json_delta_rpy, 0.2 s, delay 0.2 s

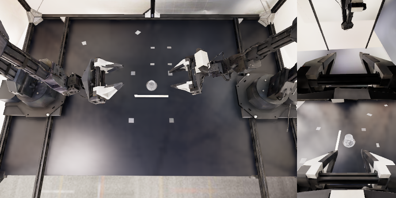R 56 -87 69, -7 91 -41, 100 7 -1, 58. L -7 104 227, 6 -94 35, 100 7 0, 57. Camera -265 8 766, 31 1 -95, 1 -100 0

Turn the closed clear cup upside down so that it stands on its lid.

{"right": {"position": {"x": -0.6, "y": 0.1, "z": -0.1}, "grip": 1.00}, "left": {"grip": 1.00}}
